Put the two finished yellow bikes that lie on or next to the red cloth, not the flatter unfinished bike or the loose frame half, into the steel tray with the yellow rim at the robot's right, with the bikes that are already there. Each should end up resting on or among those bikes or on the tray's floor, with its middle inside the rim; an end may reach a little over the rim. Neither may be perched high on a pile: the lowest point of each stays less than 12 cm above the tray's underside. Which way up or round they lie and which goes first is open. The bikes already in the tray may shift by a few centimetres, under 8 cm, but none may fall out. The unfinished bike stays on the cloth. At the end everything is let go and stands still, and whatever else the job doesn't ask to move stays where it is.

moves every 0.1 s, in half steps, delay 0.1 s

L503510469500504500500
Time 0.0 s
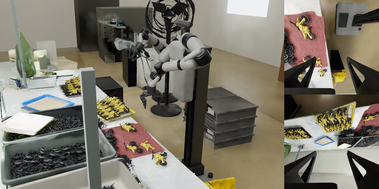C520 R483623764444580482530499405089e553620829 L519676659503600501593496536090e586587625

R501502496 L506520436500508500500
L512532390498508499500
L517538372498510499500
L519542364498510499493
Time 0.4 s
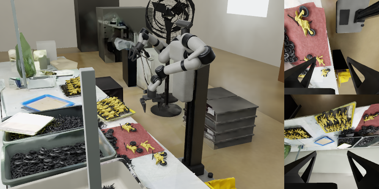C520 R483623764444580482530499405089e553620829 L519679646502600502596498529090e591584625

L521542365498512499493
L519542366500512500493
L517544366499512502500
L516544368499512502500
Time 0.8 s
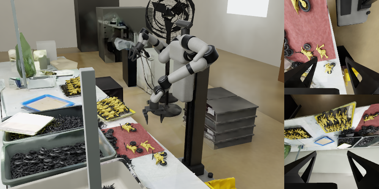C520 R483623764444580482530499405089e553620829 L522687619501600501598499520081e594584625

L518546375500514500500
L513546381500514500495
L511546389502514501495
L509540412502512501495
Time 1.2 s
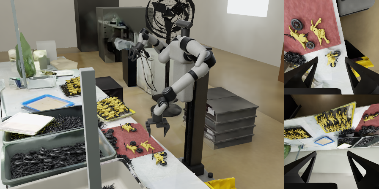C520 R483623764444580482530499405089e553620829 L525694592500600499599500510077e590591623

L507534434504508501500
L500524477504506501500
L498514499
L497506508
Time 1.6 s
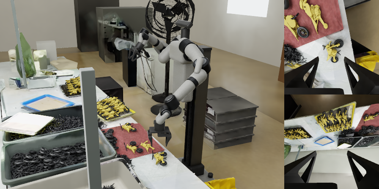C520 R483623764444580482530499405089e553620829 L526699579500600499600500506074e585599623

L498504506
L498504506
L499504504
L499502504
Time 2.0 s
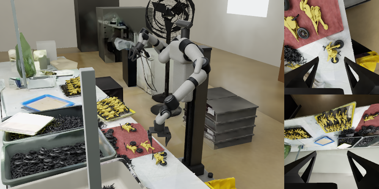C520 R483623764444580482530499404089e553620829 L526699579499600500600501506074e585600623

hold
hold
hold
L505516481500502500500
L512532462500504500500
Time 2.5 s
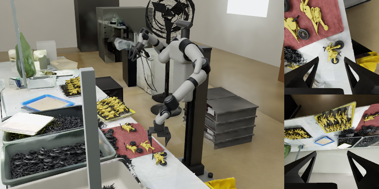C520 R483623764444580482530499404089e553620829 L526700579499600500600501505074e584601623

L513552464
L505564485
L497560503
L495550509
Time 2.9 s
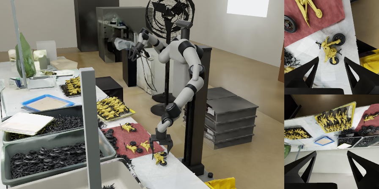C520 R483623764444580482530499405089e553620829 L528708573500600499600500503074e579610624

L498534506
L497524501
L497512501500502500460
L497504501500500500460
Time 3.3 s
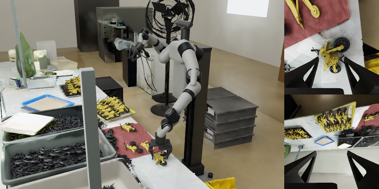C520 R483623764444580482530499405089e553620829 L528715573500600500600500503067e576616625

L498500499501500503460
L499498497499498502460
L499500497500498500460
L499500497500498500460
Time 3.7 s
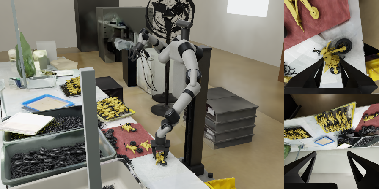C520 R483623764444580482530499405089e553620829 L527715574499600500600501502043e576616626

L501466498
L500434500
L500414487
L499404472493496502490
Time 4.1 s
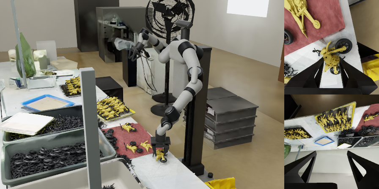C520 R483623764444580482530499405089e553620829 L528710577500600503600500501043e579612624

L502444484
L503480491
L502496494
L503500497
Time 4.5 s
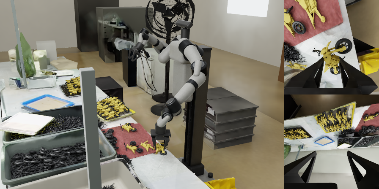C520 R483623764444580482530499405089e553620829 L527700574498600500600502502043e582604623

L503500497
hold
hold
hold
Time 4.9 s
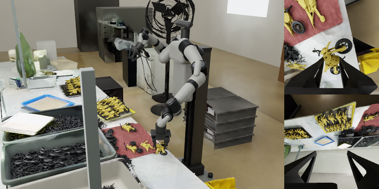C520 R483623764444580482530499405089e553620829 L527700574499600500600501502043e582603623

L485496524
L469492550502496501490
L443484588503494503490
L429474596500490506490
L428472604500492506490
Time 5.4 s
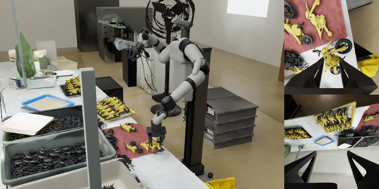C520 R483623764444580482530499405089e553620829 L520701587499600501600501507043e584600623

L430476604501492504490
L429476608501490504490
L426476611502490507490
L422478621504494508490
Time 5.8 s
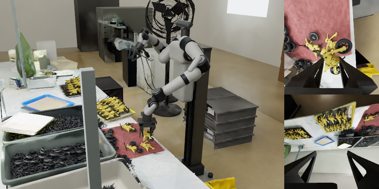C520 R483623764444580482530499405089e553620829 L508697607496600501599504516043e583597623

L425480619502494505490
L425480618502492505490
L422478621502492505490
L423478623504492506490
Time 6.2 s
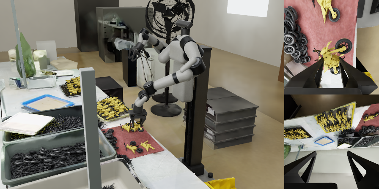C520 R483623764444580482530499405089e553620829 L494694629493600501597506524043e576600625

L423480623504494508490
L425480624502494507490
L425480624502494505490
L422476627504494506490
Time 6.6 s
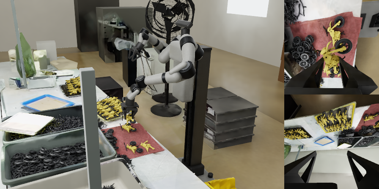C520 R483623764444580482530499405089e553620829 L481691652491600503595508531043e564607630

L420476620502492507490
L424480621502492507490
L425480626502494507490
L425482626502494507490
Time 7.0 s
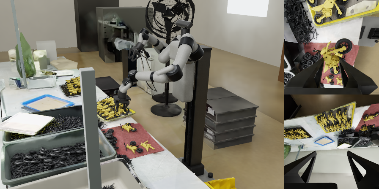C520 R483623764444580482530499405089e553620829 L467688675488599504592510539043e548613641

L423482623502492507490
L425486626502492507490
L425486626502492507490
L424488628503492510490
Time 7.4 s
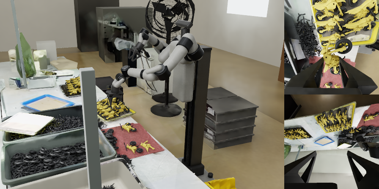C520 R483623764444580482530499405089e553620829 L453687697486599503588511545043e533617660

L423492630503492510490
L443520605502496507490
L459542583502500505490
L478550548
